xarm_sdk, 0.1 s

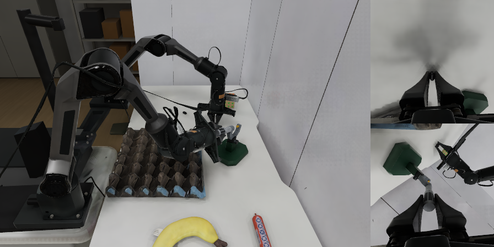R 418 -97 148, 66 69 -31, -34 63 69, 24. L 447 143 22, 1 0 -100, 89 -46 0, 11. Camera 285 -711 598, 3 83 -56, 100 -3 0
right.set_servo_cartesian([417.6, -97.3, 148.0, 113.9, 40.6, 152.5])
right.set_gripper_position(203)
left.set_servo_cartesian([446.7, 143.0, 21.7, 179.8, -0.3, 62.8])
left.set_gripper_position(97)

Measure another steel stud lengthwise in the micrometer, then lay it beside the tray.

right.set_servo_cartesian([417.6, -97.3, 148.0, 113.8, 40.6, 152.4])
right.set_gripper_position(148)
left.set_servo_cartesian([443.9, 142.1, 13.3, 180.3, -0.2, 62.9])
left.set_gripper_position(0)
